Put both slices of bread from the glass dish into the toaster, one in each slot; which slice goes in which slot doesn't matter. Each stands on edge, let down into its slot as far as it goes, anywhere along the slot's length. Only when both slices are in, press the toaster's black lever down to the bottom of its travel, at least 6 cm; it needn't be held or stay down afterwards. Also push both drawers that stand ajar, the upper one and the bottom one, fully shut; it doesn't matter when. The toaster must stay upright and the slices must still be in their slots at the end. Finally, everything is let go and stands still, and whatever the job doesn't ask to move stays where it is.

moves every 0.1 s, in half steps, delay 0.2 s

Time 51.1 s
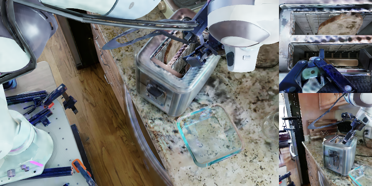C565 R539668364460586531561499579067e454571320

R491414459486468475500
R470422444477452462500
R451428442474444454500
R442444446474442452500
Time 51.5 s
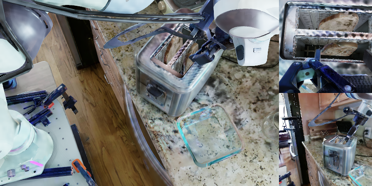C565 R542660361464589526554497584075e452570319

R436458449476442452500
R445480462483458465500
R454494473490474477500
R469504482495486486500
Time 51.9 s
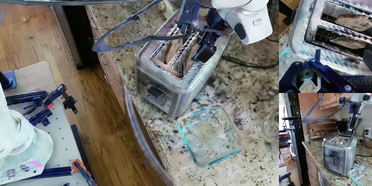C565 R538650354479598508529499596075e439564316

R481510485495492490500
R487510487495494492500
R487508489494494494500
R487504493496496496500
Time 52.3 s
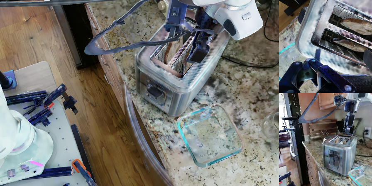C565 R535650352485599505523499597075e432561313

R490498497
R494496498
hold
hold
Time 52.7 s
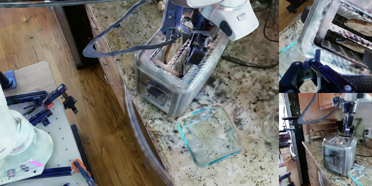C565 R533650351486599503521500598075e431561312

hold
R504502502
R504502502
R504502502
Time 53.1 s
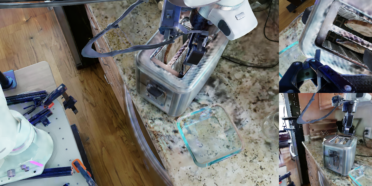C565 R533650351487599503520500598075e430561311

R504502502
R504502502
R504502502
R504502502
R504502502
R504502502
R504500502
R504498502
R504498502
R502498502
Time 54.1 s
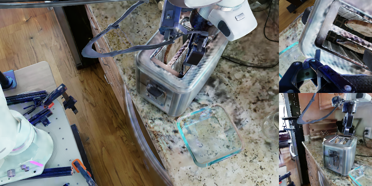C565 R533651351486599503521500598075e430561312

hold
hold
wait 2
R493498492508488497460
R485496483514474497460
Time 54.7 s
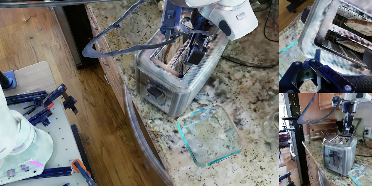C565 R533650351486599503521500598075e430561312

R473492468525454492460
R461488457537440489460
R444486448545430482460
R431486443548426476460
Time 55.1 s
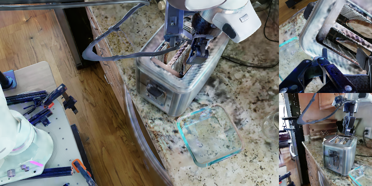C565 R534650350487599506508495600050e429561310

R417490444548422470464
R410496449547422464473
R400506458547422458482
R397516466547422454491
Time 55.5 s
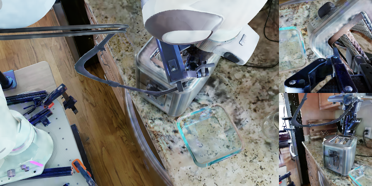C565 R529648341491597521471477593014e419559303

R394540478542426451500
R397558488540430449500
R410572505533444453500e398538420
R427578518527456462500e425534436
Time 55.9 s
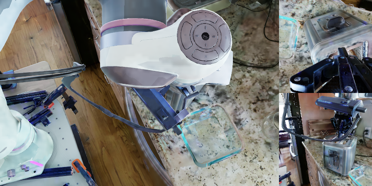C565 R517653332500592538432472567000e403561290

R450574526520472472500
R470570526515482481500
R484560525511490487500
R494552521507494491500
